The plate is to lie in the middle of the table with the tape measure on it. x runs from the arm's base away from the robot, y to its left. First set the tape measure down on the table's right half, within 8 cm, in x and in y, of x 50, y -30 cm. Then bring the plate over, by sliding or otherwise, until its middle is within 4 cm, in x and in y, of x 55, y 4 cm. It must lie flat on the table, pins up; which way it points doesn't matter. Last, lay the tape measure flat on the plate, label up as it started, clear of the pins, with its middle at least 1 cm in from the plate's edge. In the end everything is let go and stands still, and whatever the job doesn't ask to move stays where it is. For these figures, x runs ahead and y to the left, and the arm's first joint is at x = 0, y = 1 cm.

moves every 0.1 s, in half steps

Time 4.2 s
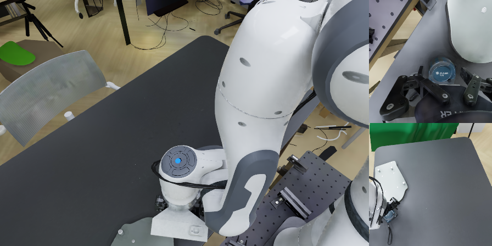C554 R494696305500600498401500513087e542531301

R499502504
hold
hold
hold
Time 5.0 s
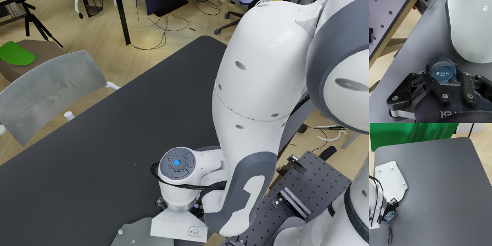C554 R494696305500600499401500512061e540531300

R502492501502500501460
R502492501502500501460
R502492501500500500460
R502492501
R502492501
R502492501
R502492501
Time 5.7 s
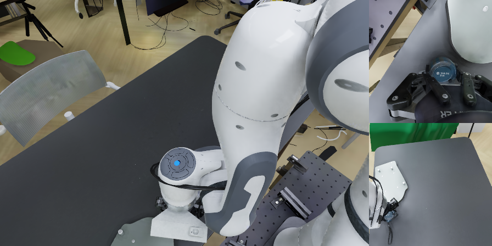C554 R493696305500600499401500512061e541531300

R501462502
R503434503
R518396524
R539368546509496498490
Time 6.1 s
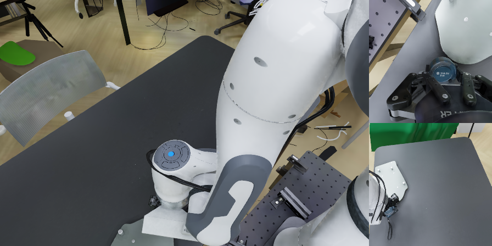C554 R489690303498600494401499515061e546528296

R571382595514496496490e600446304
R592400632514494496490e583460336
R600424663513494497490e563476401
R602452678511496499490
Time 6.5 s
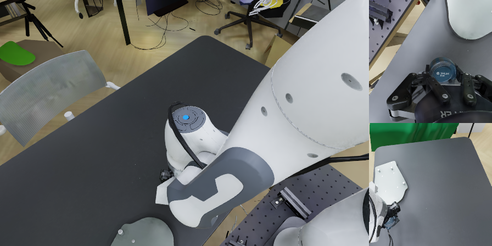C554 R499677321499600499401500513061e556522280

R599478675
R592496669
R582502666
R570506665
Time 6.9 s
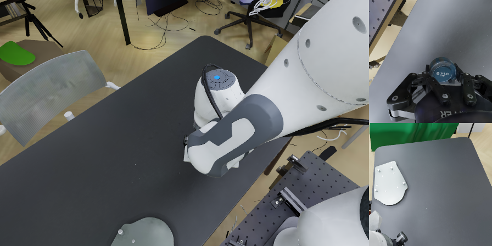C554 R515674346500600503401500514061e559522284

R564512665494496500490
R563514669494496500490
R566516672492496500490
R568518673492496500490
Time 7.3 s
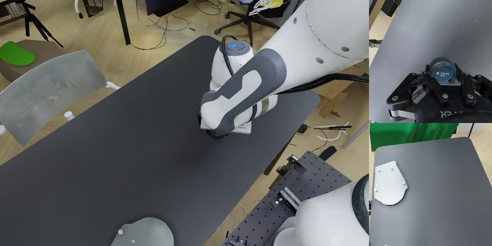C554 R525673371500600502401499514061e562524298

R570518675494496500490
R571518676494496498490
R573518676496496499490
R573518676496496499490
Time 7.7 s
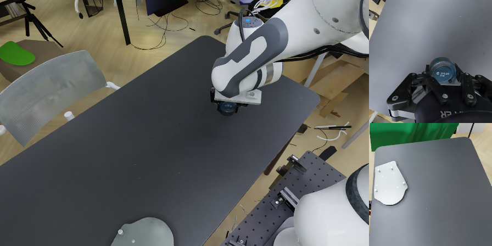C554 R536673396499600502401499515061e566530313

R569530662496494499490
R564544649495494496490
R545574608495494496490
R528598572495494496490
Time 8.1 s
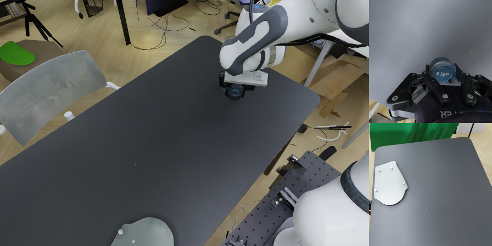C554 R545678415499600501401499515061e570538326

R514598539497494497490
R508586523499494498490
R506564516
R506544514501496496490e482530528
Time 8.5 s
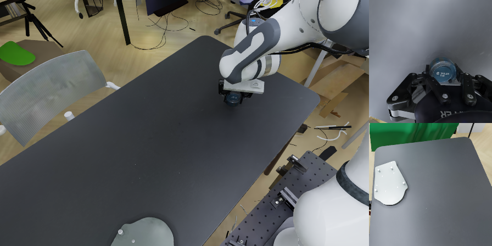C554 R545690417498600499401498514061e570545334

R508532515501496496490e480522519
R506526514502496494490
R503522513
R503522513
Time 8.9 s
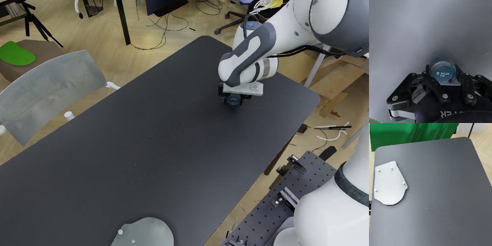C554 R546692417499600499401500514061e569546336

R503522513
R505522512
R505520512
R505518512
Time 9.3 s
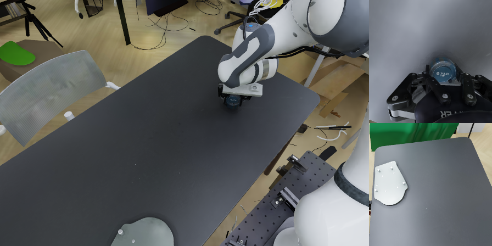C554 R546694417499600499401500514061e569547336

R503514511
R503512511
R501512511
R500508506
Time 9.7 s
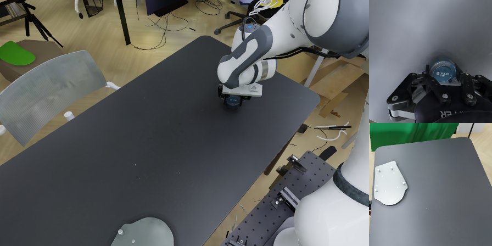C554 R546695418500600500401500513061e568548337

R501506504
hold
hold
R501496498
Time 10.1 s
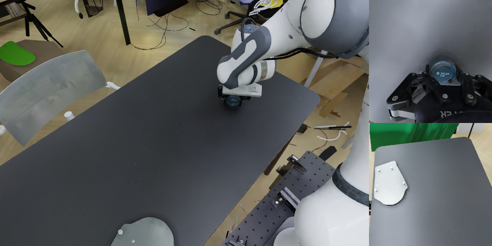C554 R546696419500600500401500513061e567549338

R501496498
R501496498
R501496498
R501496498
R501496498
R501496498
R501496498499500502527
R501496498499500502527
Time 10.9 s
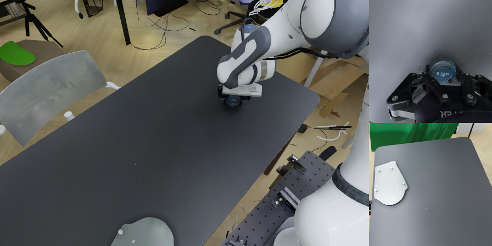C554 R546696419500600500401500513065e567549338

R501496498500500500527
R501496498500500500519
R501498496500500500505
R501498496
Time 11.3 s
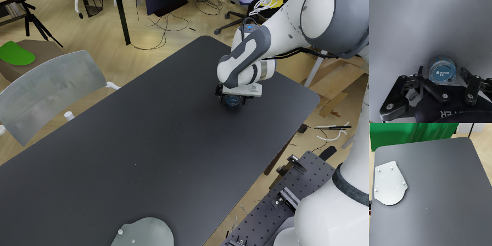C554 R546695419500600500401500513087e567549338

R502498494
R502498494
R502498494
R500500494
R500500494
R500500494
R501470496
R501440498
R492400483500494500500
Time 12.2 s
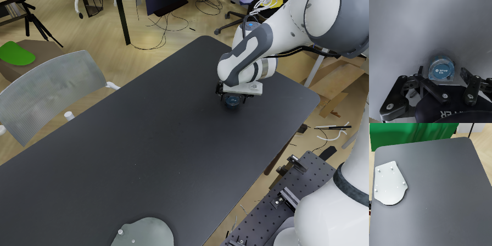C554 R546692419500600501401499512087e568546335

R482372466498488499500
R454392425498478499500
R429420389498468499500
R409462358496458499500
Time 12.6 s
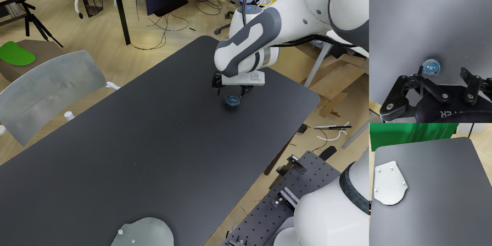C554 R539676411500600501400500500087e567537324

R398490343496452499500
R395502346500446500500
R396504353502442501500
R397500357502438501500
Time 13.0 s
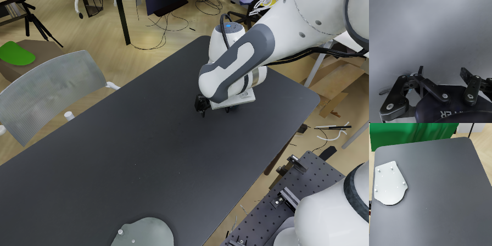C554 R522677386500600498404499471087e563530314

R398496359504434501500
R397492363504430501500
R396492365504428501500
R394492367504428501500
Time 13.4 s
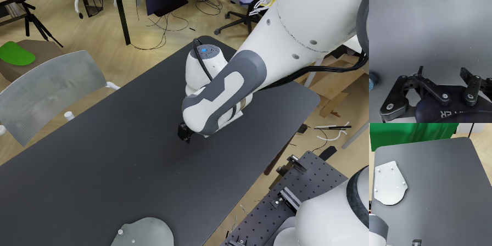C554 R506678363500600498421499438087e559527306

R391492368504428501500
R389492369506430502500
R389492369505430504500
R388492371505430504500
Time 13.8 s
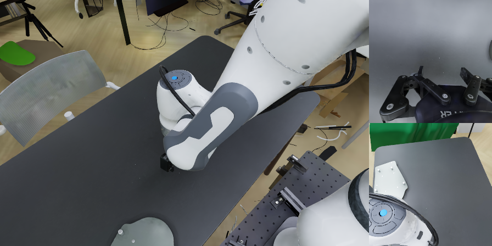C554 R490678340501600497449498414087e554526300

R386492373505432504500
R384492372505436504500
R380494371503440503500
R372498369501446502500
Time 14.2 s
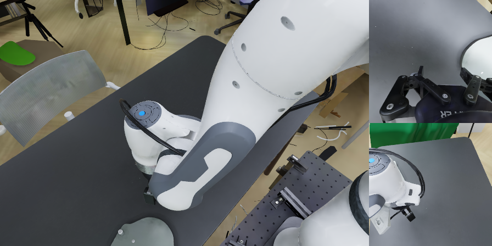C554 R476678319501600501482501402087e549526296

R365500367499452502500e436526513
R369506374496464501500e431534522
R375512382494474500500
R398516413494486500500
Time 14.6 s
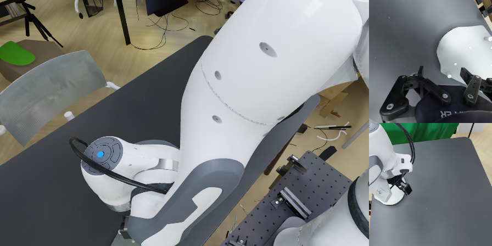C554 R461676299500600502504502400087e543528294

R417518440496496499500
R437520466
R448518479496506499500
R456516486496506499500
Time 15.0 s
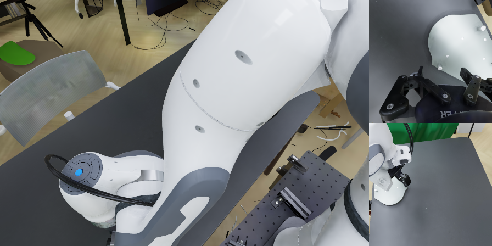C554 R455677292500600501507501400087e539530295

R461514489498506499500
R467512493
R468512495
R470510496
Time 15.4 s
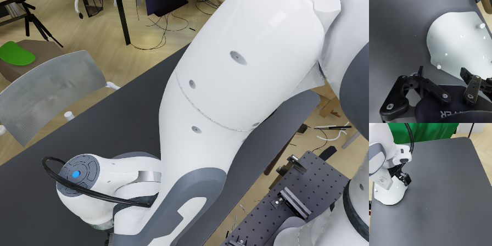C554 R454677292499600500507500400087e538531296

R471510498
R471510498
R474510497
R480510497
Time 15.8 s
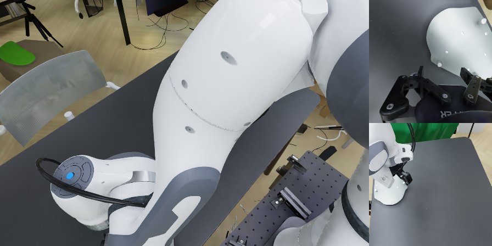C554 R452678291500600500505500400087e537532297

R488506499
R496502501
hold
R504494501
